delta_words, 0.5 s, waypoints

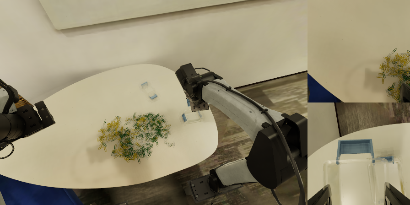R 205 568 375, 38 84 39, 12 38 -92, 57. L -345 398 178, -25 87 42, 84 -2 54, 98. Camera 701, 0 84 54, 100 0 0

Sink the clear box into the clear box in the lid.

R right 6 down 18 near 13 tipnear 5 tipright 4 close 5 L right 3 down 2 near 9 tipnear 2 open 1
